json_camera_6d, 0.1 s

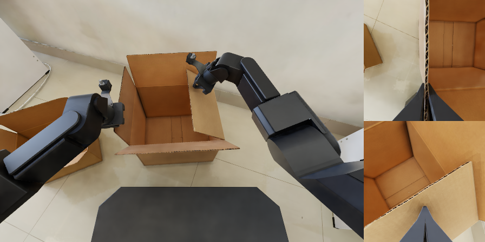R 54 -140 646, -49 18 86, 46 -78 42, 0. L -213 -1 552, 8 20 98, 99 -11 -6, 4. Base. Camera 863, 0 -50 -87
{"right": {"position": [0.054, -0.140, 0.646], "rotation": [-0.741, -0.603, -0.295, 0.465, -0.778, 0.424], "gripper": 0.000}, "left": {"position": [-0.213, -0.001, 0.552], "rotation": [-0.092, -0.974, 0.207, 0.992, -0.107, -0.061], "gripper": 0.004}, "base": [0.000, 0.000, 0.000]}

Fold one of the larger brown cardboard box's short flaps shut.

{"right": {"position": [0.042, -0.111, 0.687], "rotation": [-0.740, -0.611, -0.281, 0.466, -0.768, 0.440], "gripper": 0.000}, "left": {"position": [-0.213, -0.001, 0.552], "rotation": [-0.092, -0.974, 0.207, 0.992, -0.107, -0.061], "gripper": 0.000}, "base": [0.000, 0.000, 0.000]}
